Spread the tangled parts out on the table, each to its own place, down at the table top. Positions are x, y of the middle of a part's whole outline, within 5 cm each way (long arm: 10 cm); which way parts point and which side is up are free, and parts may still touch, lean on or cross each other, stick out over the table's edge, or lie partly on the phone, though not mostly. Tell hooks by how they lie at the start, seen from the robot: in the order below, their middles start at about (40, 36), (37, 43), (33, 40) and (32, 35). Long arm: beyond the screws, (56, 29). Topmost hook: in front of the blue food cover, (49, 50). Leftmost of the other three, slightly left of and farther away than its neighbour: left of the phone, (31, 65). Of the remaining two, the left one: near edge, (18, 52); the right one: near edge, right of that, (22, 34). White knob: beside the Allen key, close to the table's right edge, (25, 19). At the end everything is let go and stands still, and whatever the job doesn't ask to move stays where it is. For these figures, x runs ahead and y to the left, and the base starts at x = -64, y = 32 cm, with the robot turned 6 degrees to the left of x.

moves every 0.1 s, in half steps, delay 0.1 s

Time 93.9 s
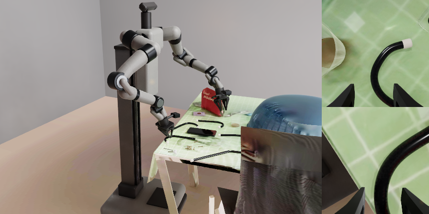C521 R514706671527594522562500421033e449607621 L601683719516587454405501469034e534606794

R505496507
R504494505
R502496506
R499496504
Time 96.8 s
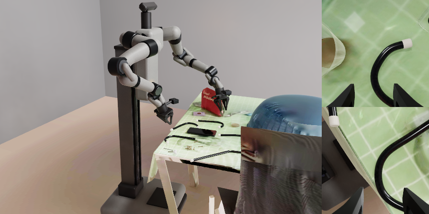C521 R513684670533591525562500421034e452587612 L601683719516587454405501469034e534606794

hold
hold
hold
hold
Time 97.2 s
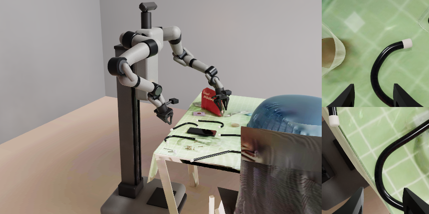C521 R513684670533591525562500421034e452587612 L601683719516587454405501469034e534606794

hold
hold
hold
hold
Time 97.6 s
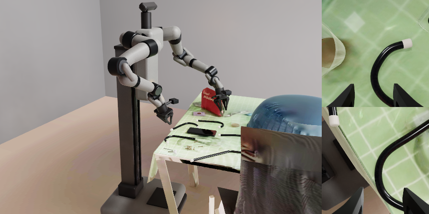C521 R513684670533591525562500421034e452587612 L601683719516587454405501469034e534606794

done
